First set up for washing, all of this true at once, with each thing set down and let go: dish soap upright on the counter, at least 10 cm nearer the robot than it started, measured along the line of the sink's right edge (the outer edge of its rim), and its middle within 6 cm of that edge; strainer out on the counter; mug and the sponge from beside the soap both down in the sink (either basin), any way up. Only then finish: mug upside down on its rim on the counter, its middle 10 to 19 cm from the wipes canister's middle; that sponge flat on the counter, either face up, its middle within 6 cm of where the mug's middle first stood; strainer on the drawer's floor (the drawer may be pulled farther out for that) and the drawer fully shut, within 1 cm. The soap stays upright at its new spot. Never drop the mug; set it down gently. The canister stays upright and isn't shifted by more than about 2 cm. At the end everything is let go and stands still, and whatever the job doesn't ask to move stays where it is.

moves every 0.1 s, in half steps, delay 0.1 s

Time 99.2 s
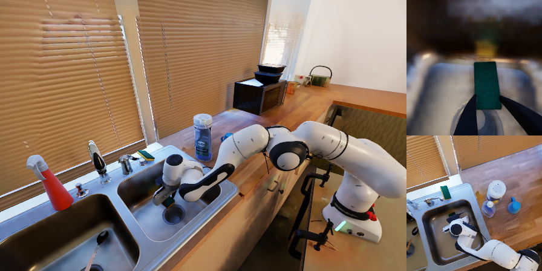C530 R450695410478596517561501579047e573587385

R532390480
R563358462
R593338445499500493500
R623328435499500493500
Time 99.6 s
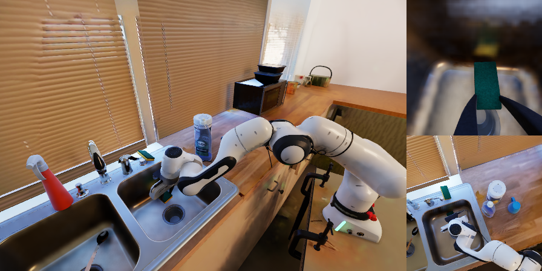C530 R449680407475595517560502580047e577576384

R644324432500502491500
R667332441500500491500
R680340450500500491500
R697360473500496491500
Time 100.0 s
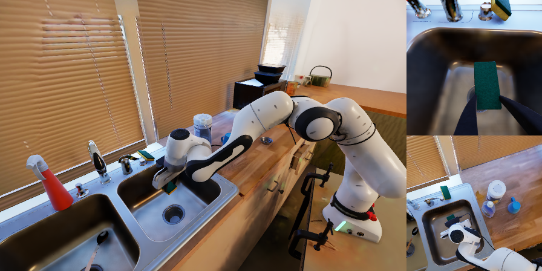C530 R460657400475596516560502580047e586555381

R712376494497494492500
R724398515497490492500
R731414532497488492500
R734420531499486493500
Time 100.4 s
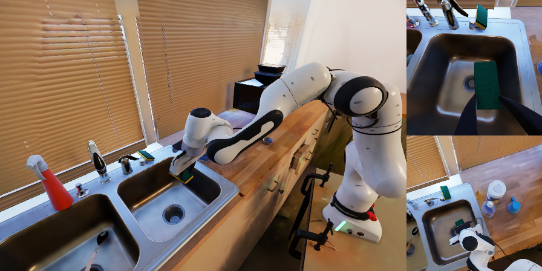C530 R482638399477596514558502581047e606534377

R732422526500486496500
R724430529500486496500
R720438536500486496500
R701466566502486496500
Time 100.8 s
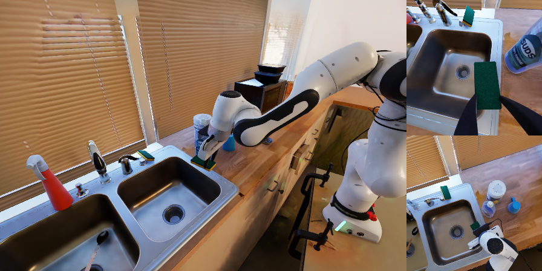C530 R508626405478597511553503584047e629523373

R681494594502488496500
R653530621502488496500
R630556636500490496500
R596572631499492497500
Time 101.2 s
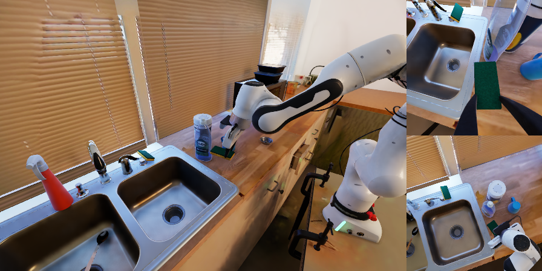C530 R530623420480597509549502587047e645519370

R573580620500494500500
R548580585
R531582560
R520574527
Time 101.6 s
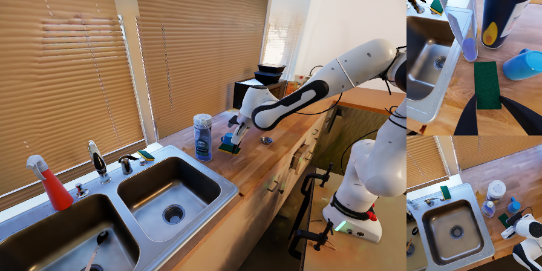C530 R540632439480598508547502588047e643520374

R515568510
R514552498
R516540494
R517530493
